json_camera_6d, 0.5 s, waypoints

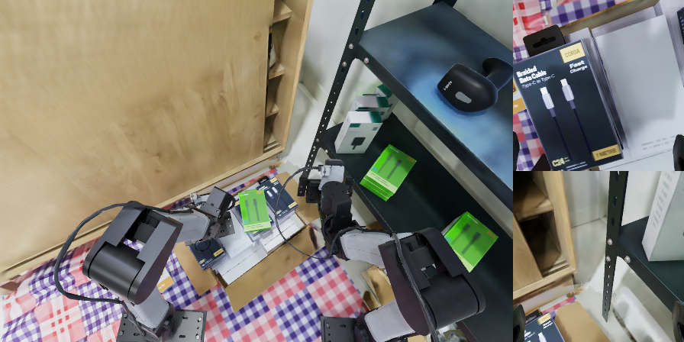R 187 8 846, 2 -64 76, 100 1 -1, 97. L -147 180 907, -12 23 97, 96 -22 17, 98. Camera 1226, 2 -49 -87
{"right": {"position": [0.187, 0.008, 0.846], "rotation": [0.005, -0.764, -0.645, 1.000, 0.015, -0.010], "gripper": 0.097}, "left": {"position": [-0.147, 0.180, 0.907], "rotation": [-0.251, -0.949, 0.191, 0.961, -0.220, 0.168], "gripper": 0.098}}

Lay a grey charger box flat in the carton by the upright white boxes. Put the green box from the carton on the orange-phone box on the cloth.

{"right": {"position": [0.302, -0.063, 0.858], "rotation": [0.034, -0.712, -0.702, 0.995, 0.087, -0.040], "gripper": 0.098}, "left": {"position": [0.012, 0.141, 0.974], "rotation": [-0.121, -0.971, 0.207, 0.975, -0.078, 0.206], "gripper": 0.098}}
